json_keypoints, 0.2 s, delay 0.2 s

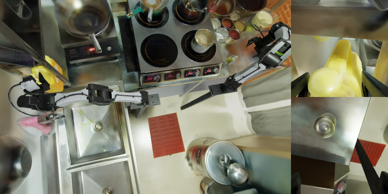R 225 -529 457, 0 1 -100, -97 -23 0, 89. L 194 898 556, 97 20 -9, 21 -98 1, 59. Camera -201 440 1415, 21 -14 -97, -18 -98 10
{"right": {"points": [224.5, -529.9, 576.8, 277.8, -516.5, 457.0, 171.7, -541.7, 456.6]}, "left": {"points": [77.4, 873.7, 567.6, 202.5, 859.4, 556.8, 186.3, 936.7, 555.8]}}

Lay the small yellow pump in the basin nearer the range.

{"right": {"points": [224.4, -529.8, 576.9, 278.0, -516.4, 457.1, 171.4, -541.7, 456.7]}, "left": {"points": [76.8, 872.9, 568.8, 200.0, 867.3, 557.8, 187.5, 926.9, 556.4]}}
